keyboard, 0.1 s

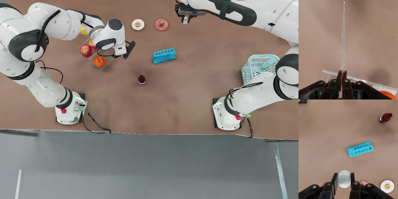R 188 782 646, -1 100 1, -100 -1 2, 28. L -205 1089 617, -11 99 8, -48 2 -88, 5. Camera 1177, 0 96 26, 100 0 0

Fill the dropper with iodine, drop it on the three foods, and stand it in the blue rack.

R> x27 L> d4 r21 s5 i3 e3 j2 x5
